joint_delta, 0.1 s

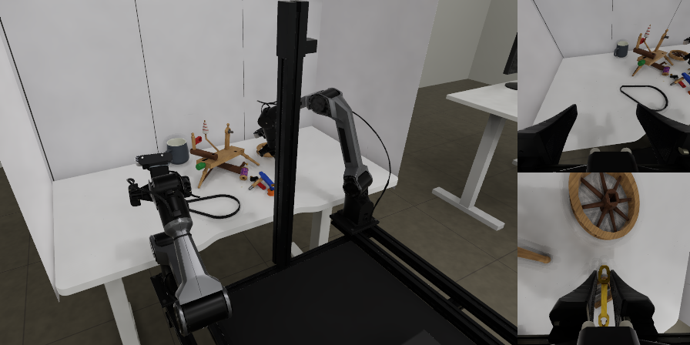R joints 25 112 -77 -30 60 39, 389 -237 40, 21 -37 -91, -4 -93 37, 19. L joints -4 1 -29 -2 63 6, 111 295 190, 84 -6 -54, -10 -99 -4, 100. Camera -711 420 705, 77 -40 -50, -46 -89 0

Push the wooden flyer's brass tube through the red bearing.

R477493466586504580488
